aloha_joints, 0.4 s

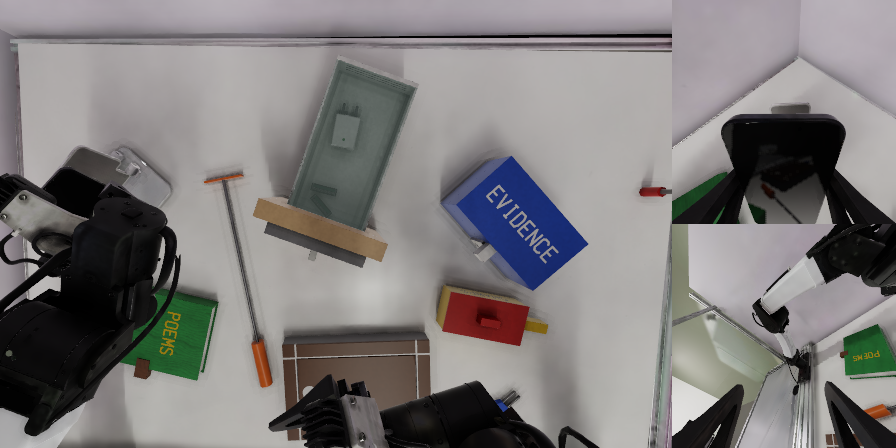R joints 41 116 80 45 -65 58, 283 56 301, -29 96 7, 59 23 -77, 84. L joints -21 130 116 -56 -45 -58, 516 327 153, 48 58 -66, 72 -69 -8, 72. Camera 537 8 599, -8 2 -100, 0 -100 -2
[-0.367, 2.270, 2.019, -0.986, -0.793, -1.016, 0.77, 0.723, 2.028, 1.396, 0.779, -1.130, 1.012, 0.89]

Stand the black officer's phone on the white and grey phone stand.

[-0.300, 2.239, 1.796, -0.413, -0.960, -0.759, 0.62, 0.723, 2.028, 1.396, 0.779, -1.130, 1.012, 0.89]
